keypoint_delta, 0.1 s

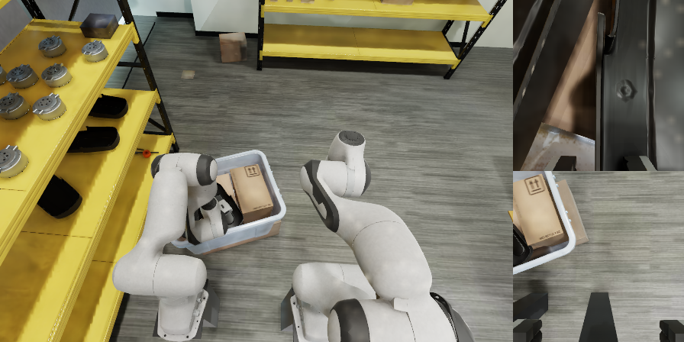R 269 845 475, 1 100 -1, 100 -1 -5, 78. L -189 1340 557, -1 99 12, 81 -6 59, 30. Camera 1559, 2 84 55, 100 -2 0

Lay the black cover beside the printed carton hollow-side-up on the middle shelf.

L498498502499501498506501504
